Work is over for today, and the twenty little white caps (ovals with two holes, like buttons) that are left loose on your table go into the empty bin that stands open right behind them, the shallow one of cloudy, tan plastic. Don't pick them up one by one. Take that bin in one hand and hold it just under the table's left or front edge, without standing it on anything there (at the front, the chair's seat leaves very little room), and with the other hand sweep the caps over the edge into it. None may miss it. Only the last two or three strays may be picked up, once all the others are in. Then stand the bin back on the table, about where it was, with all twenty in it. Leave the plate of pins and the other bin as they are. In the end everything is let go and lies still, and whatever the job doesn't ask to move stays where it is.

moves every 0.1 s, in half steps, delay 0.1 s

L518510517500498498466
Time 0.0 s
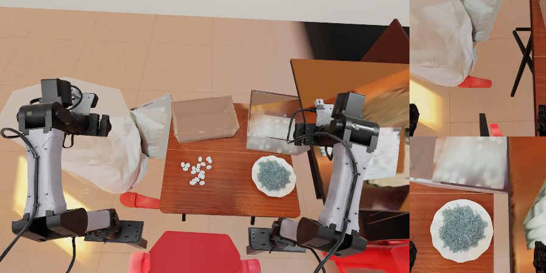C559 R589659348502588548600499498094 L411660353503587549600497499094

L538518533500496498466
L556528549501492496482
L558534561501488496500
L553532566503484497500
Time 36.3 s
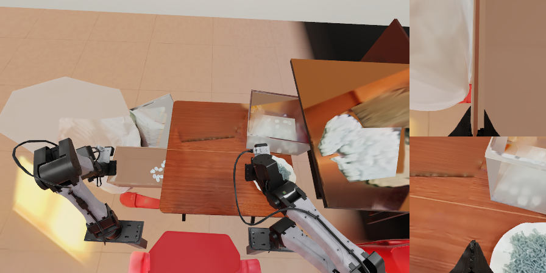C559 R549698346488562577599499516016 L396755358512586550599485501003

R500504498498498500540 L438500460
R500502498500500500540 L428500452
R500502498500500500540 L441482455499504496498
R500504498500500498527 L458468456497508495498
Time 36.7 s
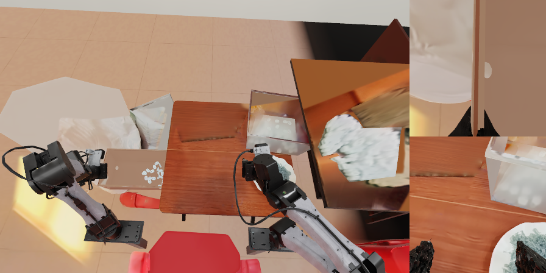C559 R549698346488562577599499516075 L384754353509585552599487504003

R500504498500500498511 L478444464495506495498
L497418476497506495498
L512398487499506494498
L518426488498504490498
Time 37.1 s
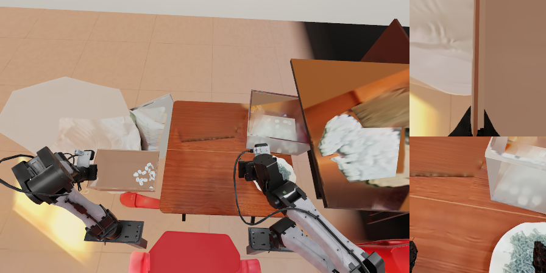C559 R549698346488562577599499516093 L377746350508585552599489503003

L523432483496502489498
L526432478491502488498
L524412478494502489498
L517424486496500491498
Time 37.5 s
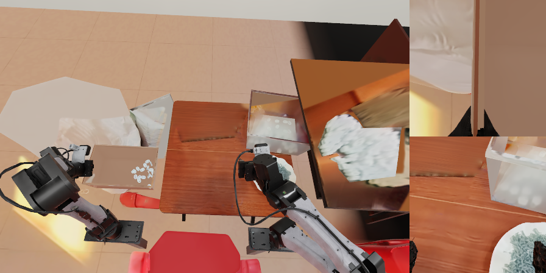C559 R549698346488562577599499516093 L378734350509585551599488502003

L518422488498500492498
L523424483496500489498
L524410480494500489498
L519424486496500491498
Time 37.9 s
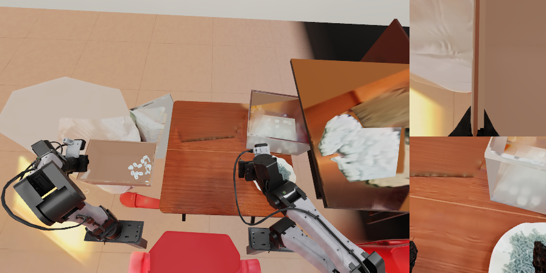C559 R549697346489562577599499516093 L377722350509585551599488502003

L521420485498500490498
L525420482496500489498
L526406480496500489498
L523422485498500492498
